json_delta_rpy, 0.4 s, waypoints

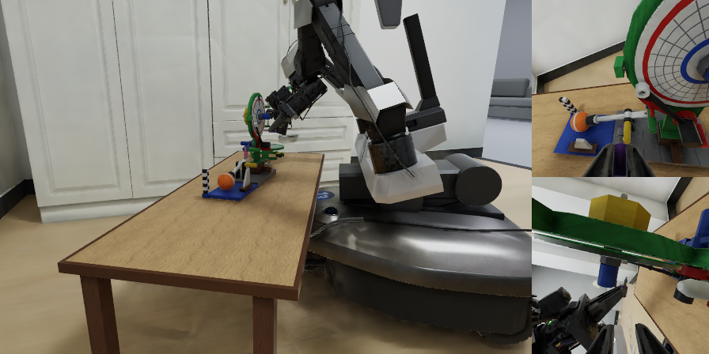R 281 -104 490, -1 100 -9, 24 -8 -97, 20. L 280 21 484, 71 10 -70, 1 -99 -13, 11. Camera 76 1048 600, 21 -95 -25, -98 -21 0

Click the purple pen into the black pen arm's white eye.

{"right": {"position": {"x": -0.1, "y": 0.0, "z": 0.2}}, "left": {"position": {"x": 6.2, "y": -14.4, "z": 10.2}, "rotation": {"roll": -0.9, "pitch": -0.4, "yaw": -4.0}, "grip": 0.00}}
